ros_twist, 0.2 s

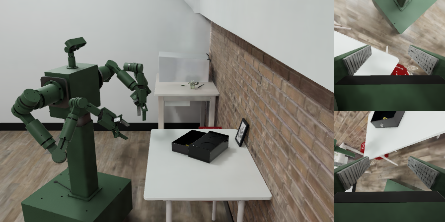R 459 -67 128, 44 60 -67, 29 -80 -52, 85. L 423 193 118, 0 0 -100, -72 69 0, 85. Base. Head 0 50. Camera 1311 -1587 893, -35 87 -34, 93 37 0

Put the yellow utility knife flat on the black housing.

right_twist: {linear: {x: 0.000, y: 0.000, z: 0.000}, angular: {x: 0.00, y: 0.00, z: 0.00}}
right_gripper: {position: 0.085}
left_twist: {linear: {x: 0.000, y: 0.000, z: 0.000}, angular: {x: 0.00, y: 0.00, z: 0.00}}
left_gripper: {position: 0.085}
cmd_vel: {linear: {x: 0.050, y: -0.011}, angular: {z: 0.01}}
head: {pan: 0.00, tilt: 0.00}
